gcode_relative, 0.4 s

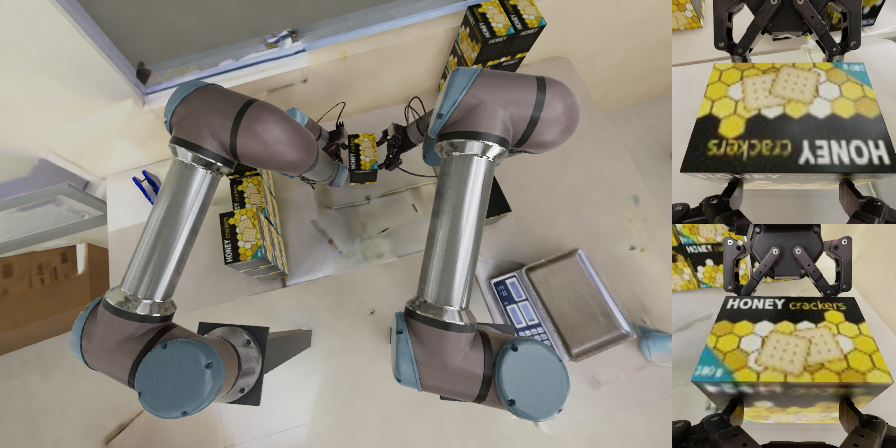R 659 -108 118, -2 63 -77, 100 3 -1, 88. L 653 0 112, 3 -51 -86, -100 -3 -1, 88. Camera 83 1 1175, 29 4 -96, -1 -100 -4

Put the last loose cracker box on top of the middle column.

T1 G91 G1 X-11.4 Y10.5 Z16.2 A0.1 B0.1 C0.7 S87.6
T2 G91 G1 X-11.9 Y10.5 Z16.3
